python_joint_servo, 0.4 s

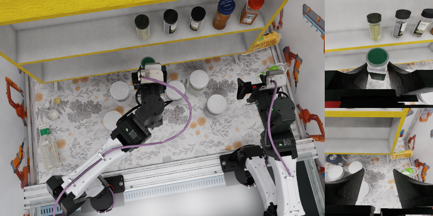R joints -2 37 47 -22 -2 0, 271 -313 290, 98 -1 -21, -1 -100 -1, 76. L joints -58 84 85 -6 -53 -2, 339 27 376, 99 -10 -9, -10 -99 -3, 46. Camera 36 42 1130, 22 -4 -98, -18 -98 0
right.servo_j([-0.035, 0.651, 0.822, -0.385, -0.039, 0.008])
right.gripper.move(0.076)
left.servo_j([-1.008, 1.473, 1.482, -0.103, -0.919, -0.042])
left.gripper.move(0.046)

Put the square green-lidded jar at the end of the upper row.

left.servo_j([-0.845, 1.439, 1.694, -0.291, -0.782, -0.018])
left.gripper.move(0.000)
